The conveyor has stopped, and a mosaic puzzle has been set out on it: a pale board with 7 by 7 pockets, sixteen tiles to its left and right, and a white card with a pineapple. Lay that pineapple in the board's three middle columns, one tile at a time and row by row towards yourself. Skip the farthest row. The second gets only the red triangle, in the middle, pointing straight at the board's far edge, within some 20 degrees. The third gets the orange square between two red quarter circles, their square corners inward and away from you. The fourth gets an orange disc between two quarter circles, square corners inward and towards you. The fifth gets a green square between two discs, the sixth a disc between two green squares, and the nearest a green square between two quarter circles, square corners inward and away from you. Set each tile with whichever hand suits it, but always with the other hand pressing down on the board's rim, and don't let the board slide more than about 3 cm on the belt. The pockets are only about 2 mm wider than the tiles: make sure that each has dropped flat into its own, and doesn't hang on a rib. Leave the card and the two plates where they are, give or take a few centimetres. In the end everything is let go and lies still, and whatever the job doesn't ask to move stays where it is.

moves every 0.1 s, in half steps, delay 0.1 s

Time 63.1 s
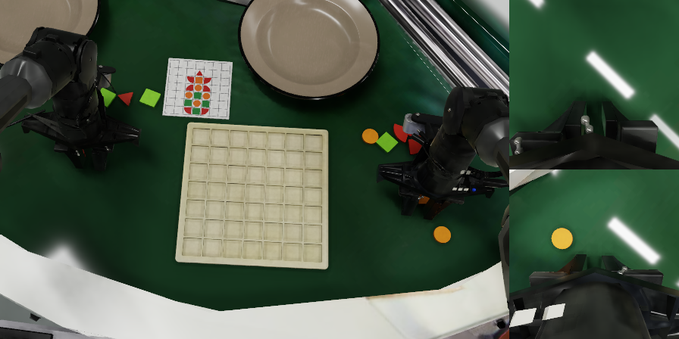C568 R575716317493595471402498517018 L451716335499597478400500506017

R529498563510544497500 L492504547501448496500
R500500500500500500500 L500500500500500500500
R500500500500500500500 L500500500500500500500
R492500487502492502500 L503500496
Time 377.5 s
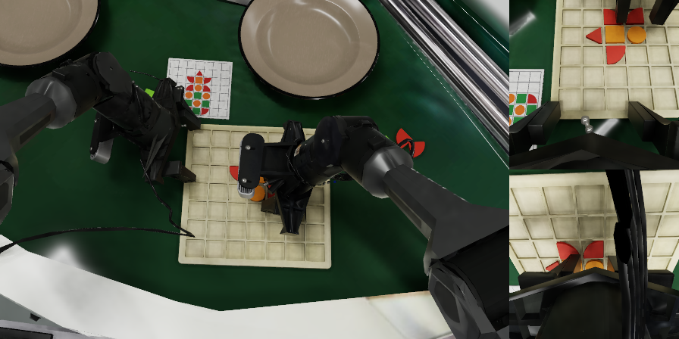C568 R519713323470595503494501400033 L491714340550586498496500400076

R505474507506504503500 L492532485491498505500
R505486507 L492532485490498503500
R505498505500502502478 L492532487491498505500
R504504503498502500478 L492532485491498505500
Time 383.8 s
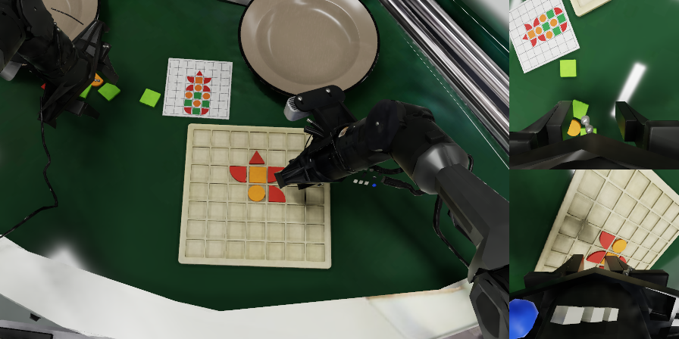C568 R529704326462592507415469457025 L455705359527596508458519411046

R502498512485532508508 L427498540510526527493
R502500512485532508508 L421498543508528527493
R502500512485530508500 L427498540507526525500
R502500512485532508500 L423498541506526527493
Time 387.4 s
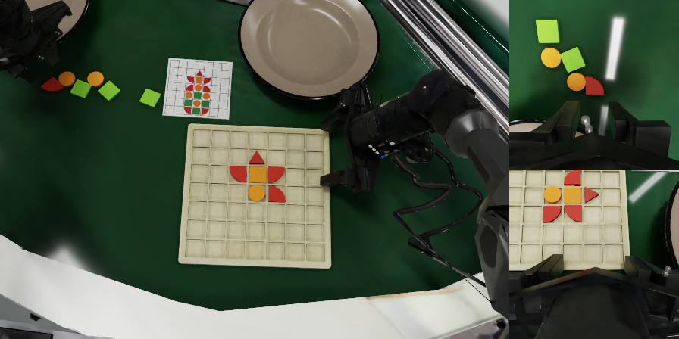C568 R540710339450586507505495600076 L431707370502600506432505427031

R494496499 L499490506
R494496499 L499492506
R494496499 L499490506
R494496499 L499490506
R496498499 L499492506
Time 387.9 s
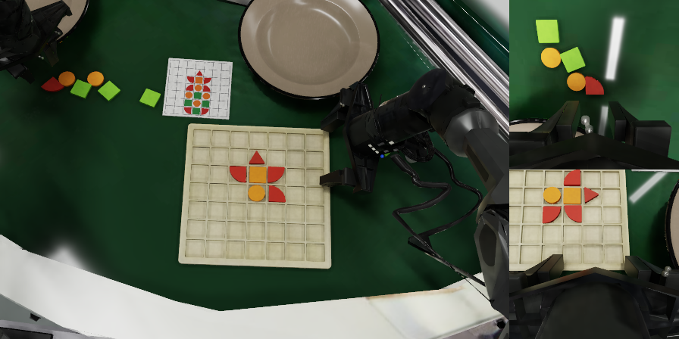C568 R540710339450586506505496600076 L431707370502600506432505427031

L499492506
L501492506
L499490506
L499492506
L501492506
L501490506
R498508502 L499506508500502500500
R500516502496500501500 L499522508498502500500
R501522504 L499534510496500501500
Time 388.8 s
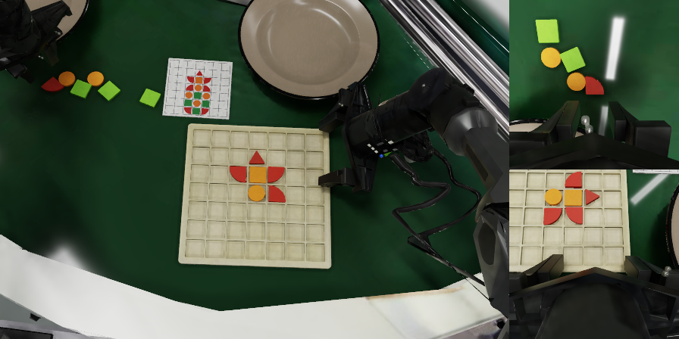C568 R539711339449586505504497600076 L431707371502600506431505427031

R501522504496500499500 L501544508492500501500
R503514504 L503530508
R502512500496502499500 L503522506
R501516494 L504518503496500501500
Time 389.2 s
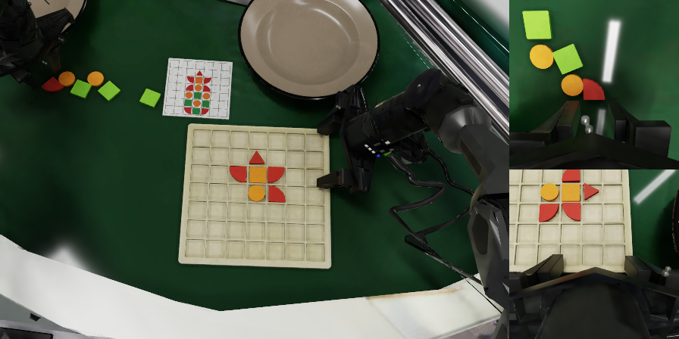C568 R539714339449586503504499600076 L430714371501600502431502427031

R503518490494502499500 L504518501
R502522488492500499500 L504522499494500501500
R502522488492500499500 L504514497
R504526485492500497500 L506510497
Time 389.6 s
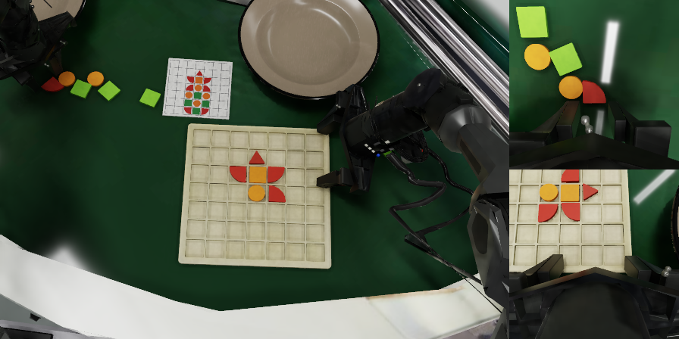C568 R539714339449586503504499600076 L430716372501600501431501427031

R504532481490502497500 L505510495
R504532483490502497500 L509510493496502501500
R504530483490502497500 L513510488494502499500
R504530481490500497500 L514510486494504501500
R504530483490502497500 L516510486494504501500
R504530483490502497500 L514510486494504499500
R504532483490500497500 L513506488
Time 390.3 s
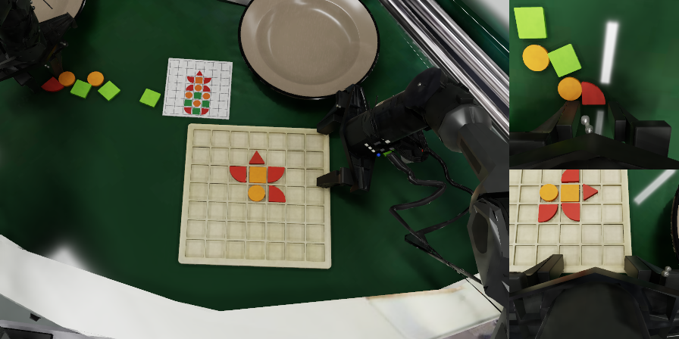C568 R539714339448586503504499600076 L430717371501600500431501427031

R504530483490502497500 L513506488
R504530481490502497500 L513506488
R504532481492502497500 L513506488
R504532481492502497500 L513506488
R504532481492502497500 L513506488
R504532481490502497500 L513506488
R504532481490500497500 L513506488
R504530483492500497500 L513506490
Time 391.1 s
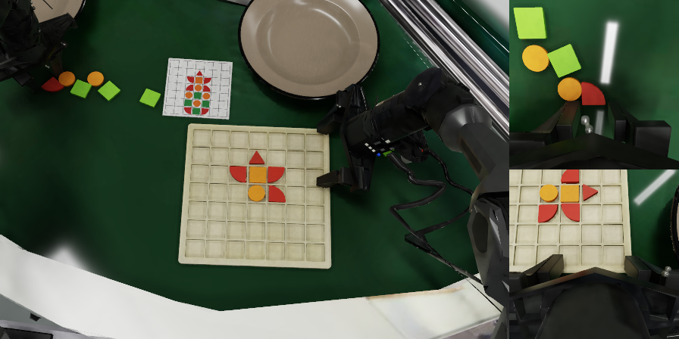C568 R539714339448585503504499600076 L430717371501600500431501427031

R504530483492500497500 L511506490
R504530483492502497500 L511504492
R504530483492502497500 L511504492
R504530483492502497500 L511506492
R504530483492502497500 L509506493
R504530483491502495500 L509504493
R504530483491500495500 L509504493
R504530483491502495500 L509506493
R504530483492500497500 L509506493
R504530483492500497500 L509504493
R504530483491500495500 L509504493
R504530483491502495500 L511504492
R504530483492502497500 L515502490
R504530483492500497500 L513502490
R504530481491500495500 L513504490
R504530483491502495500 L511502492
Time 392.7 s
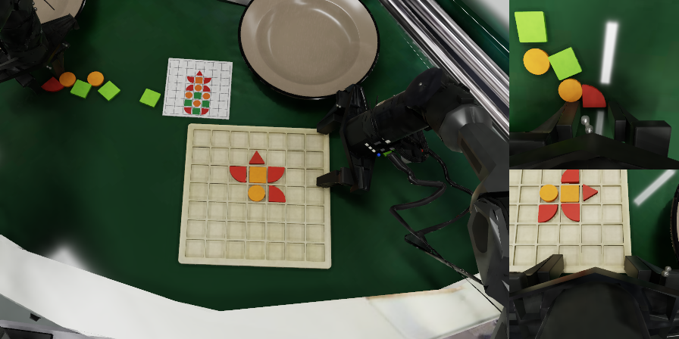C568 R539714340448585503504499600076 L431717371501600500431501428031

R504530483492502497500 L509502493
R504530483492500497500 L509504493
R504530483491500495500 L509502493
R504530483491502495500 L509502493
R504530483489502495500 L509502493
R504530483491500495500 L509504493
R504530483492500497500 L509504493
R504530483492500497500 L507502493
R504530483491500495500 L507502493
R504530483491502495500 L505502493
R504530483489502495500 L505502493
R504530483491500495500 L505502493
R504528483492500497500 L505502493
R504530483492500497500 L505502493
R504530483491500495500 L505502493
R504530483491502495500 L505502495
R504530483491502495500 L503502496
R504530483492500497500 L503502496
R504530483492500497500 L503502496
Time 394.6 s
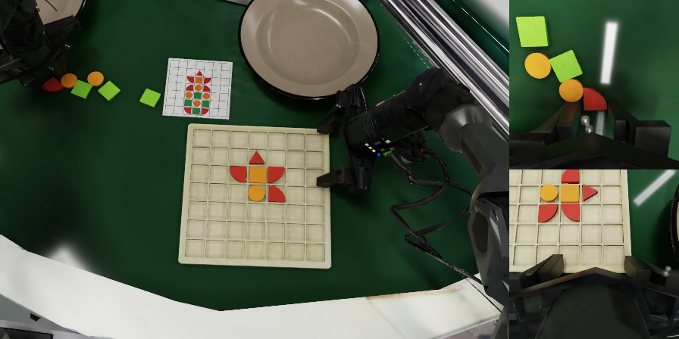C568 R539714340448585503504499600076 L432717370501600500430501428031

R504530483491500495500 L501502496
R504530483489502495500 L501502496
R504530483490502497500 L501502496
R504530483492500497500 L501502496
R504530483491500495500 L501502496
R504530483491502495500 L501502496
R504530483489502495500 L501502496
R504530483491500495500 L501502496
R504528483492500497500 L498504498
R504530483492500497500 L492506501498498500500
R504530483491500495500 L494510499
R504530483489502495500 L493514495496498501500
R504530483490502497500 L493516493494498501481
R504528483492500497500 L493518491494498501481
R504528483491500495500 L492518489494498501489
R504530483491502495500 L492520489494498501489
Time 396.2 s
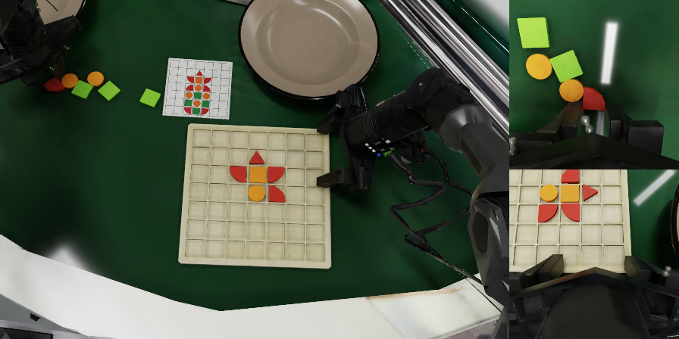C568 R539714340448585503504499600076 L432717370501600500430501428023

R504530483491502495500 L492524487492498501489
R504530483491500495500 L492530485490498501490
R504530483492500497500 L492528485490498501490
R504530483492500497500 L492528485492498501490
R504530483491500495500 L492528485492498501490
R504530483491502495500 L492528485492498501490
R504530483489502495500 L492528485490498501490
R504530483491500495500 L492528485490498501490
R504528483492500497500 L492528485490498501490
R504528483492500497500 L492528485490498501490
R504530483491500495500 L492528485490498501490
R504530483489502495500 L492528485490498501490
R504528483490502497500 L492528485490498501490
R504528483492500497500 L492528485490498501490
R504530483491500495500 L492528485490498501490
R504530483491500495500 L497498492498500500490
R504530483489502495500 L500470500506500499490
R504530483491500495500 L500462498508500499490
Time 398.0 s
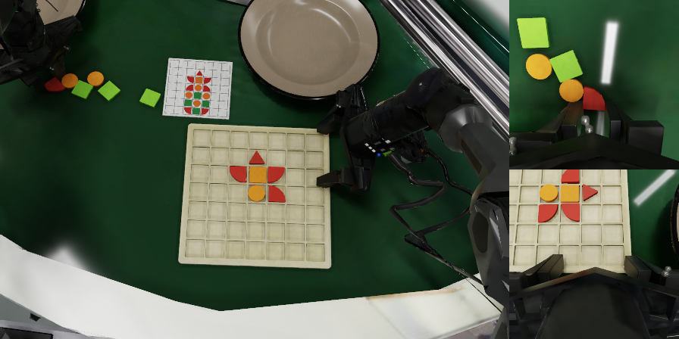C568 R539714340448585503504499600076 L432717370501600500430501429023

R504530483492500497500 L498454502510500501490
R504528483492500497500 L515456508512514500490
R504530483491500495500 L531462506510530501490
R504530483489502495500 L543470504508542501490
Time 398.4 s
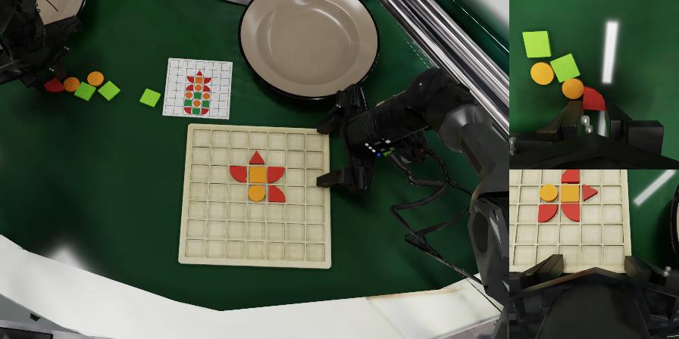C568 R539714340448585503504499600076 L434713368501600501427502432023

R504530483489502495500 L547472504508546501490
R504530483491500495500 L547474504508546501490
R504530483492500497500 L547474504508546501490
R504528483492500497500 L549476504508546501490
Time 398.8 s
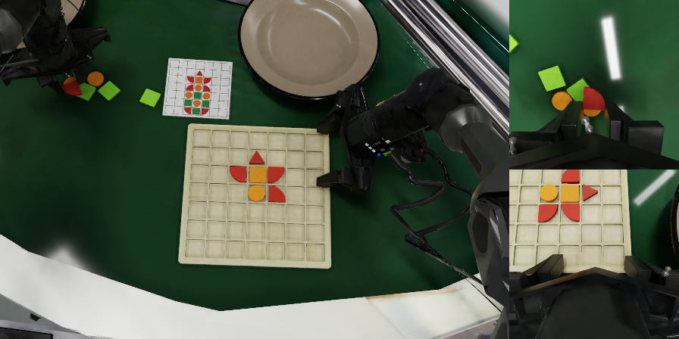C568 R539714340448585503504499600076 L442712367501600501411501454023

R504530483491500495500 L549476504508546501490
R504530483491502495500 L549476504508546501490
R504530483489502495500 L547476504508546501490
R504528483492500497500 L547478506508546499490
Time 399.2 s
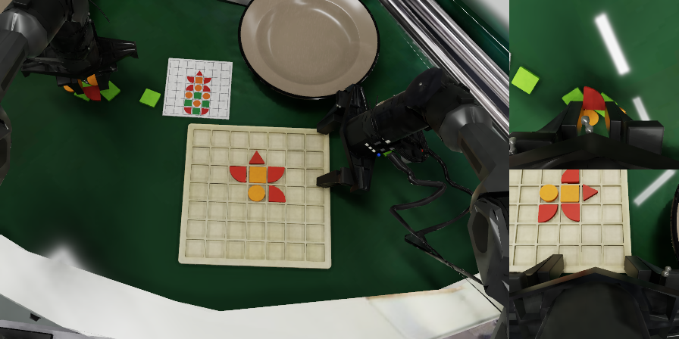C568 R539714340448585503504499600076 L451711365501600501402501480023

R504528483492500497500 L547478508510546499490
R504530483491500495500 L549478508510544499490
R504530483489502495500 L552478509510544499490
R504530483489502495500 L536478513510530499490
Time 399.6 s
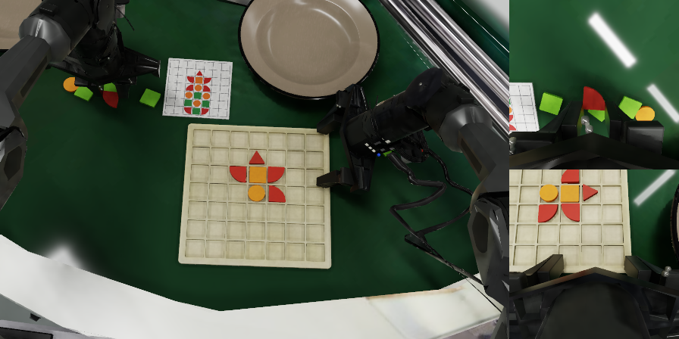C568 R539714340448585503504499600076 L459711362501600501400501507023

R504530483491500495500 L532480516510526499490
R504528483492500497500 L530482516510524497490
R504528483492500497500 L530484516510526497490
R504530483491500495500 L520484515508518497490
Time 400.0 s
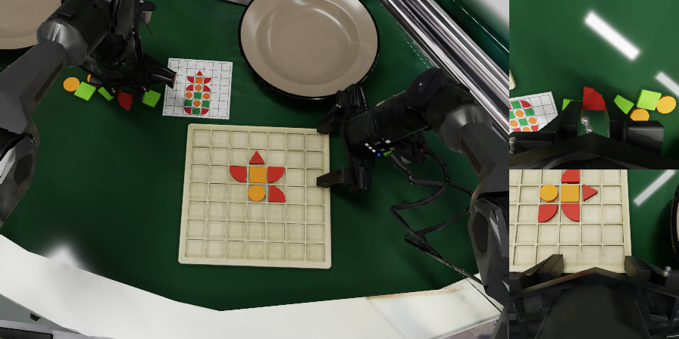C568 R539714340448585503504499600076 L465710361501600501403501524023

R504530483491502495500 L518486518508514497490
R504530483491502495500 L518486518508512497490
R504530483491500495500 L520486517508514497490
R504530483491500495500 L522486515508514497490
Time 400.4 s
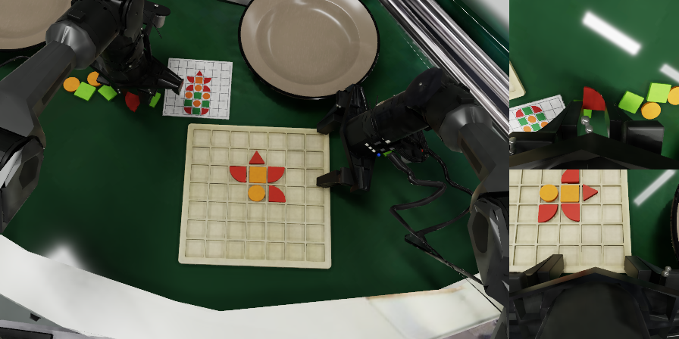C568 R539714340448585503504499600076 L467710361501600502406500534023

R504530483491500495500 L520486517508514497490
R504528483492500497500 L520488517508514497490
R504530483492500497500 L515486518508508497490
R504530483491500495500 L509486519508502497490
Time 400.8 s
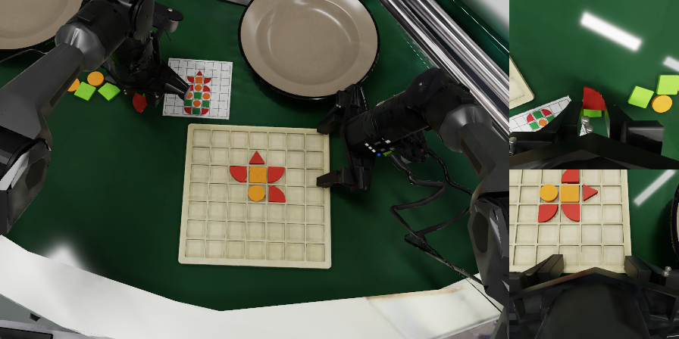C568 R539714340448585503504499600076 L470710360501600502409500542023

R504530483491502495500 L505486520508500497490
R504530483489502495500 L503486520508498497490
R504530483491500495500 L503486520508498497490
R504530483492500497500 L503484520508498497490
R504528483492500497500 L503486520508498497490
R504528483491502495500 L503486520508498497490
R504530483489502495500 L503484520508498497490
R504530483489502495500 L501486520508498497490
R504530483492500497500 L501486520508498497490
R504530483492500497500 L501484520508498497490
R504530483491500495500 L501484520508498497490
R504530481489502495500 L486488532508498497490
R504530481489502495500 L475490540508500497490
R504532481489500495500 L469490542508500497490
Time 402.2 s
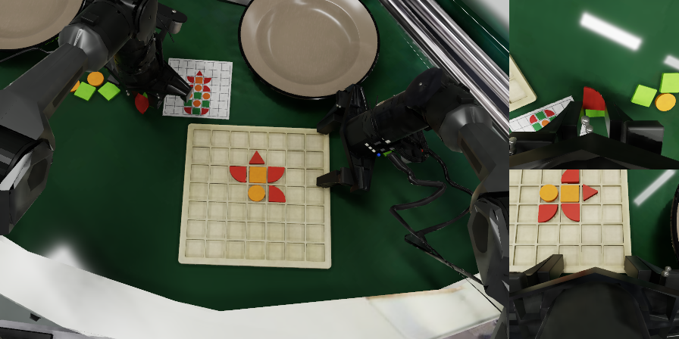C568 R539714340448585503504499600076 L471710361501600501410500544023

R504532481489500495500 L467488543508498497490
R504532481489500495500 L474486536508498497490
R504532481489500495500 L486492530508498497490
R504532481489500495500 L491498525506498497490
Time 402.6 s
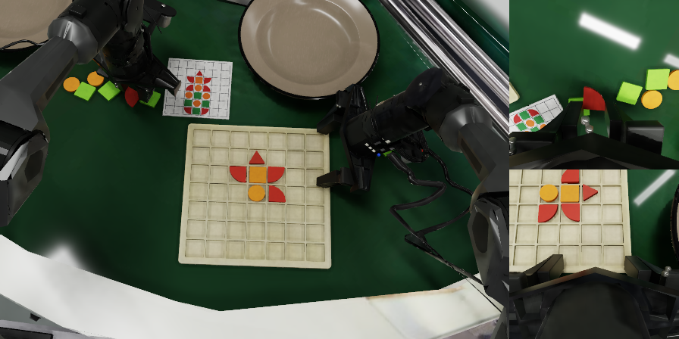C568 R539714340448585503504499600076 L467711364501600501411500545023

R504532481489500495500 L495502523504496499490
R504532481489500495500 L495502525504496499490
R504532481489500495500 L495502523506496497490
R504532481489500495500 L495498523506496497490
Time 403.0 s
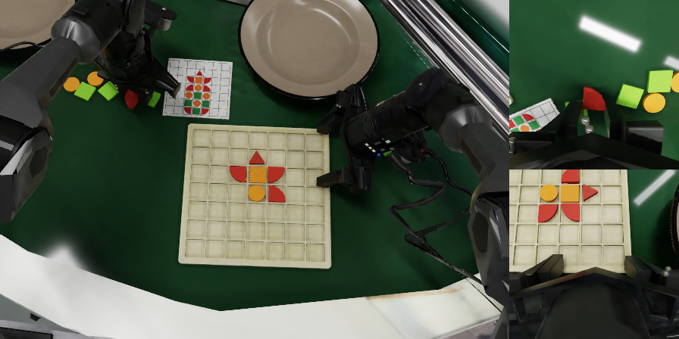C568 R539714340448585503504499600076 L466714364500600499411501545023

R504532481489500495500 L495492523508496497490
R504532481489500495500 L495490523508496497490
R504532481489500495500 L495486523508496497490
R504532481489500495500 L495486523508496497490
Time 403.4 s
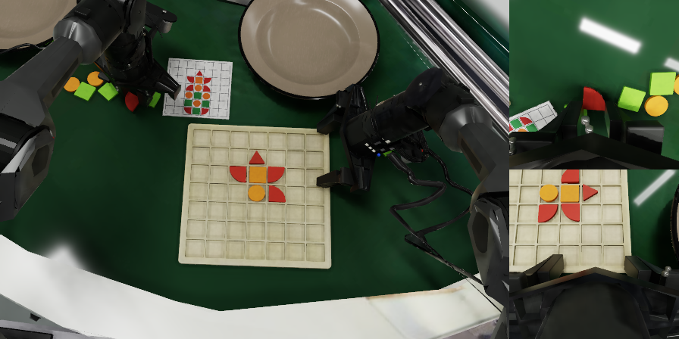C568 R539714340448585503504499600076 L466715364500600498411501545023

R504532481489500495500 L495486525510496497490
R504532481489500495500 L495484525510496497490
R504532481489500495500 L495484525510496497490
R504532481489500495500 L495484525510496497490
R504532481489500495500 L495484525510496497490
R504532481489500495500 L495484525510496497490
R504532481489500495500 L497486521508496497490
R504532481489500495500 L500490514506498497490
R504532481489500495500 L501492510
R504532481489500495500 L501494508
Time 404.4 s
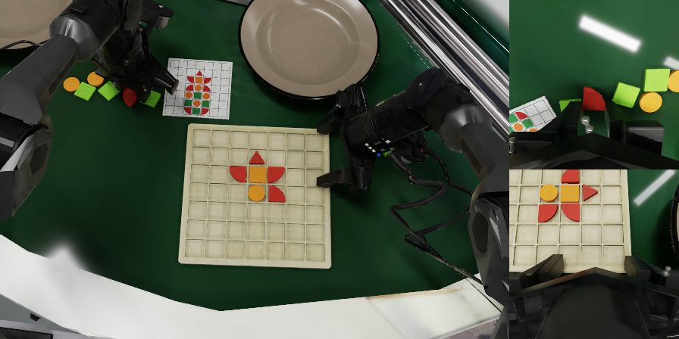C568 R539714340448585503504499600076 L465714365500600499410501544023

R504532481489500495500 L501494508
R504532481489500495500 L501494508
R504532481489500495500 L503494508
R504532481489500495500 L503494506
R504532481489500495500 L503496506
R504532481489500495500 L503496506
R504532481489500495500 L503496506
R504532481489500495500 L501496506
R504532481489500495500 L503496506
R504532481489500495500 L503496504
R504532481489500495500 L501496504
R504532481489500495500 L501496504
R504532481489500495500 L501496504
R504532481489500495500 L501496504
R504532481489500495500 L503502506
R504532481489500495500 L503508506500500500490
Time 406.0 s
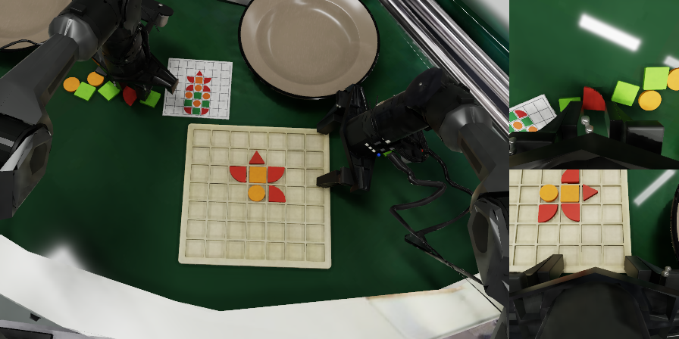C568 R539714340448585503504499600076 L465714366501600500410501544023

R504532481489500495500 L503516504498500500490
R504532481489500495500 L502522502496500501490
R504532481489500495500 L500524498494500503490
R504532481489500495500 L499520496
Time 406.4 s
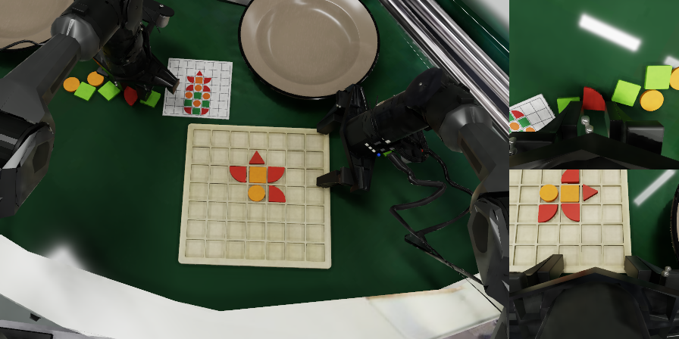C568 R539714340448585503504499600076 L466715366501600500410501544023

R504532481489500495500 L499520494
R504532481489500495500 L497520492494500503490
R504532481489500495500 L499518492494500503514
R504532481489500495500 L499518494494500503509
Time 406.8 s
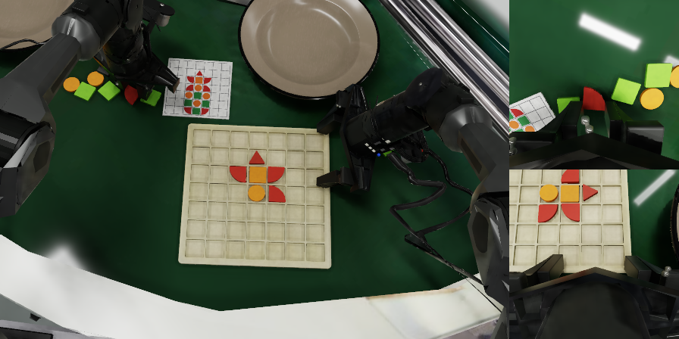C568 R539714340448585503504499600076 L466716367501600500410501544025

R504532481489500495500 L499504496498500500500
R504532481489500495500 L499490496500500500500
R504532481489500495500 L499470494504500499500
R504532481489500495500 L501448494510500497500
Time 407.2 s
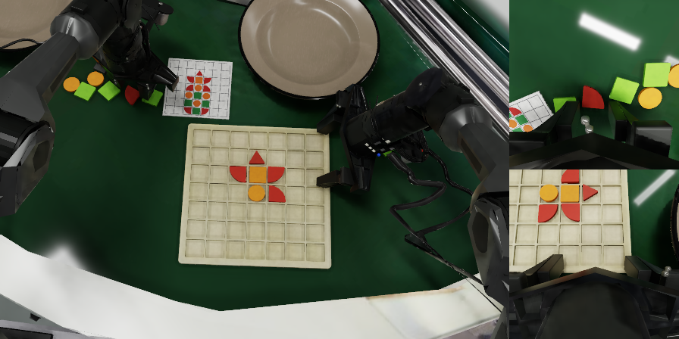C568 R539714340448585503504499600076 L465715367501600501410501544032

R504532481489500495500 L501414494517500494500
R504532481489500495500 L499394496521500493500
R504532481489500495500 L502424498515500494500
R504532481489500495500 L501462496508500497500
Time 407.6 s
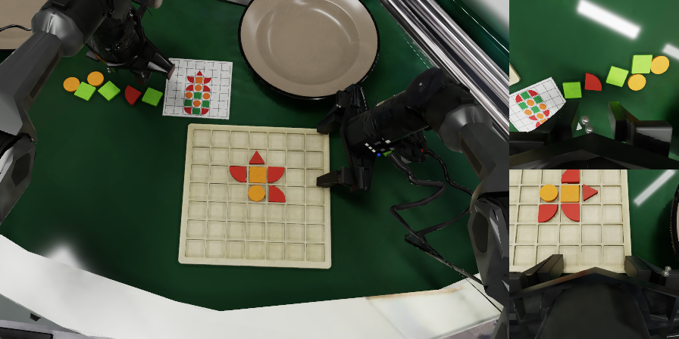C568 R539714340448585503504499600076 L466702367504599510410499544032

R504532481489500495500 L499494494
R504532481489500495500 L499504494
R504532481489500495500 L501502494
R504532481489500495500 L501502496
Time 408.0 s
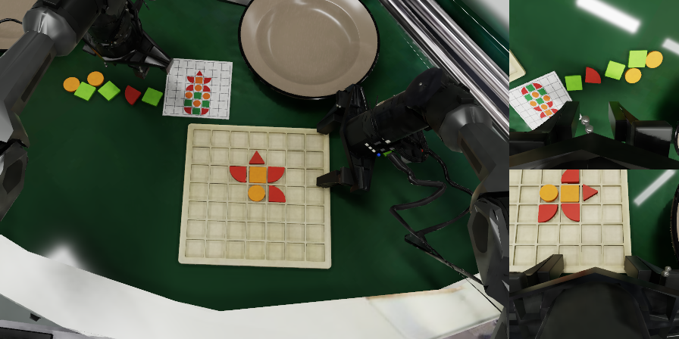C568 R539714340448585503504499600076 L466699367505599513410499544032

R504532481489500495500 L501502496
R504532481489500495500 L501502496
R504532481489500495500 L501502496
R504532481489500495500 L501502496
R504532481489500495500
R504532481489500495500
R504532481489500495500
R504532481489500495500
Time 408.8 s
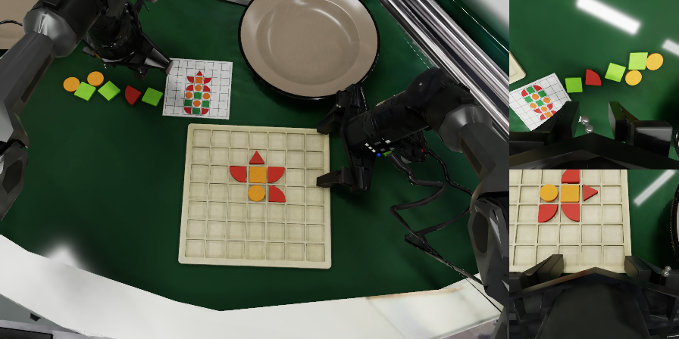C568 R539714340448585503504499600076 L465699367505599512410499544032

R504532481489500495500
R504532481489500495500
R504532481489500495500 L500498500500484498500
R504532481489500495500 L500498498499468494500
R504532481489500495500 L499498496497454492500
R504532481489500495500 L500498498497450492500
R504532481489500495500 L500498498499450492500
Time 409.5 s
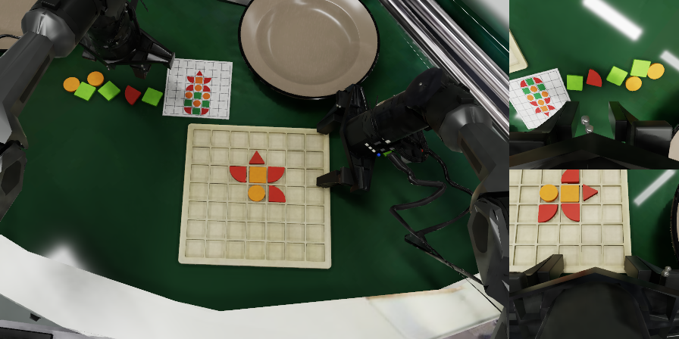C568 R539714340448585503504499600076 L465699366505599512404501527032

R504532481489500495500 L500498498499450490500
R504532481489500495500 L499500496499450490500
R504532481489500495500 L502500500499450490500
R504532481489500495500 L502502500499448492500
